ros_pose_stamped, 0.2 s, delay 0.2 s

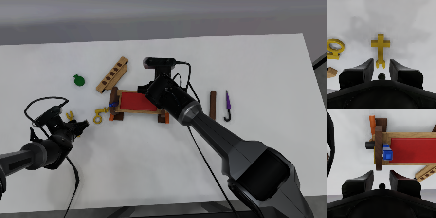R 451 14 132, 38 -2 -92, 7 100 1, 31. L 359 340 49, 48 24 -85, -45 89 -1, 28. Camera 177 18 774, 31 -1 -95, -3 -100 0
right_pose: {position: {x: 0.4515, y: 0.0143, z: 0.1320}, orientation: {x: 0.037, y: 0.980, z: -0.001, w: 0.195}}
right_gripper: {position: 0.0308}
left_pose: {position: {x: 0.3589, y: 0.3398, z: 0.0486}, orientation: {x: -0.226, y: 0.934, z: 0.061, w: 0.270}}
left_gripper: {position: 0.0280}

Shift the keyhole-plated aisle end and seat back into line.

right_pose: {position: {x: 0.4501, y: 0.0107, z: 0.1305}, orientation: {x: 0.041, y: 0.981, z: -0.008, w: 0.190}}
right_gripper: {position: 0.0311}
left_pose: {position: {x: 0.3593, y: 0.3392, z: 0.0486}, orientation: {x: -0.225, y: 0.934, z: 0.061, w: 0.271}}
left_gripper: {position: 0.0283}
